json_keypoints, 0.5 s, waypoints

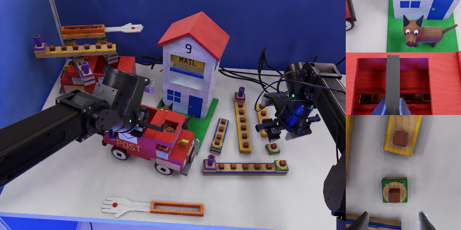R 511 -326 64, 13 2 -99, 18 -98 0, 45. L 496 54 152, 61 -24 -75, -36 -93 0, 12. Camera 8 -6 701, 68 -4 -73, -2 -100 3
{"right": {"points": [494.9, -328.9, 183.1, 505.1, -294.4, 64.1, 516.8, -358.1, 64.2]}, "left": {"points": [421.8, 82.6, 242.3, 489.7, 38.9, 152.1, 501.4, 68.7, 152.1]}}

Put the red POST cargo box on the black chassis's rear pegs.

{"right": {"points": [494.9, -329.0, 183.2, 505.2, -294.4, 64.3, 516.9, -358.3, 64.4]}, "left": {"points": [422.6, 82.1, 239.6, 492.5, 44.0, 149.3, 499.8, 62.7, 149.2]}}
